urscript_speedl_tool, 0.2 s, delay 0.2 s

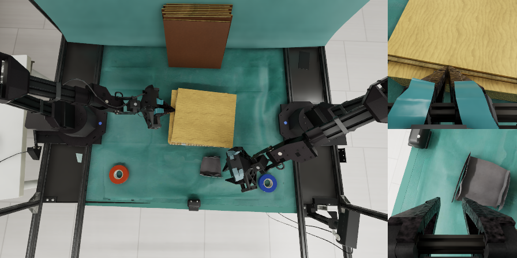R 139 710 -50, -56 76 -32, -23 23 94, 29. L -70 714 201, 85 53 8, 9 0 -100, 0. Camera 794, 2 98 17, 100 -2 0

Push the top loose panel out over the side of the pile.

speedl(in_tool([-0.014, 0.005, -0.047, -0.03, 0.28, -0.29]), a=5) # right
rq_move(116) # right
speedl(in_tool([-0.012, -0.028, 0.007, 0.05, -0.04, -0.05]), a=5) # left
rq_move(255) # left
